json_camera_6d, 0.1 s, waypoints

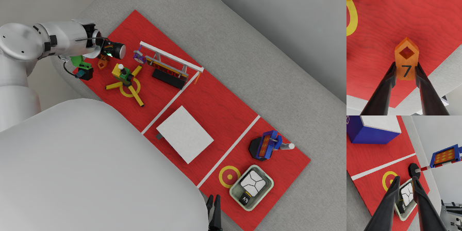R 97 205 644, 27 -81 52, 65 -24 -72, 18. L -207 -167 785, 3 17 99, -96 -26 7, 23. Camera 795, 0 -15 -99
{"right": {"position": [0.097, 0.205, 0.644], "rotation": [-0.711, -0.528, -0.464, 0.650, -0.243, -0.720], "gripper": 0.018}, "left": {"position": [-0.207, -0.167, 0.785], "rotation": [-0.267, 0.951, -0.157, -0.963, -0.259, 0.071], "gripper": 0.023}}

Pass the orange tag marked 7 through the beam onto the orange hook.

{"right": {"position": [0.097, 0.205, 0.644], "rotation": [-0.712, -0.529, -0.463, 0.649, -0.244, -0.720], "gripper": 0.019}, "left": {"position": [-0.191, -0.123, 0.759], "rotation": [-0.126, 0.944, -0.305, -0.911, 0.012, 0.413], "gripper": 0.000}}
